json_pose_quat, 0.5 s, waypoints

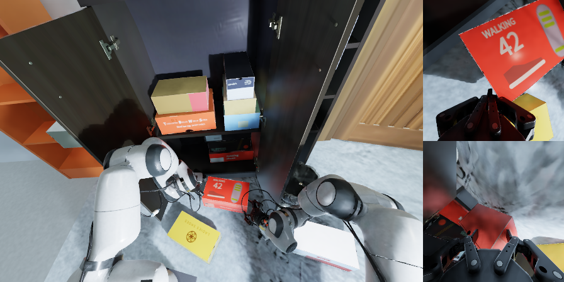R 493 15 124, 62 62 -47, -76 36 -53, 74. L 496 311 136, -3 -28 -96, -51 -82 25, 0. Camera 48 2 1218, 64 25 -73, 24 -96 -12
{"right": {"position": [0.493, 0.015, 0.124], "rotation": [0.512, -0.564, 0.647, 0.034], "gripper": 0.074}, "left": {"position": [0.496, 0.311, 0.136], "rotation": [0.139, 0.955, -0.262, 0.023], "gripper": 0.000}}

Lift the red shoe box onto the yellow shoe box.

{"right": {"position": [0.446, 0.058, 0.197], "rotation": [0.533, -0.601, 0.589, 0.089]}, "left": {"position": [0.434, 0.279, 0.219], "rotation": [0.187, 0.957, -0.223, -0.021]}}
